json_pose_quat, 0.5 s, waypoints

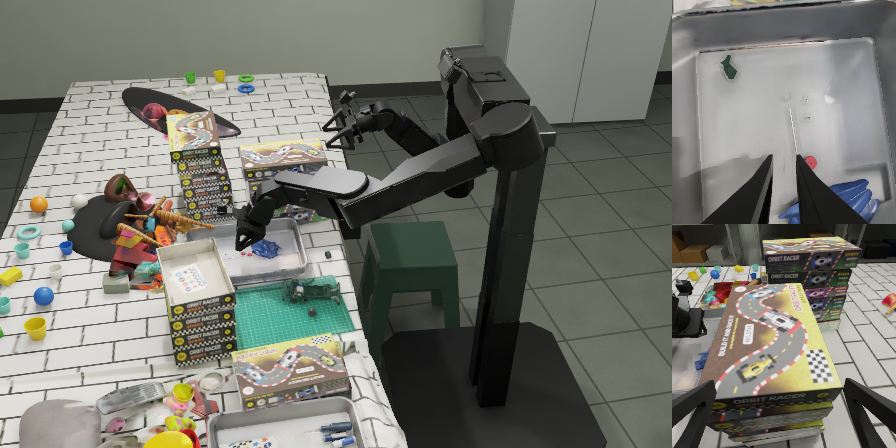R 366 -241 236, 93 0 -36, 0 -100 -2, 99. L 627 0 52, 49 -1 -87, -1 -100 0, 18. Camera 545 1630 1222, -9 -82 -56, -99 11 0
{"right": {"position": [0.366, -0.241, 0.236], "rotation": [0.006, -0.825, 0.006, -0.565], "gripper": 0.099}, "left": {"position": [0.627, 0.000, 0.052], "rotation": [0.002, 0.968, -0.002, 0.252], "gripper": 0.018}}

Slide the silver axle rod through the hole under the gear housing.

{"right": {"position": [0.366, -0.242, 0.239]}, "left": {"position": [0.640, -0.009, 0.032], "rotation": [-0.019, 0.959, 0.056, 0.276], "gripper": 0.019}}
